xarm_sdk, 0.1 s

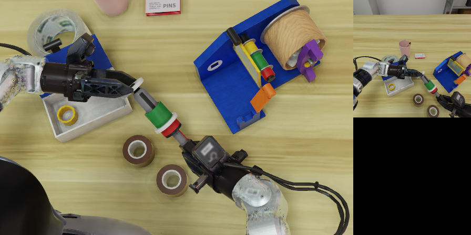R 202 -98 57, 55 68 -48, -75 66 6, 20. L 289 -1 132, -5 -99 -15, 60 9 -80, 45. Camera 1 -204 877, 30 15 -94, 6 -99 -14
right.set_servo_cartesian([202.3, -98.4, 56.7, 172.4, 60.9, -137.7])
right.set_gripper_position(200)
left.set_servo_cartesian([289.0, -0.9, 132.0, -100.5, 35.7, 170.7])
left.set_gripper_position(452)

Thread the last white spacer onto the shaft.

right.set_servo_cartesian([202.1, -98.4, 56.5, 172.4, 60.8, -137.8])
right.set_gripper_position(0)
left.set_servo_cartesian([279.1, -11.4, 123.3, -100.3, 35.6, 171.0])
left.set_gripper_position(418)
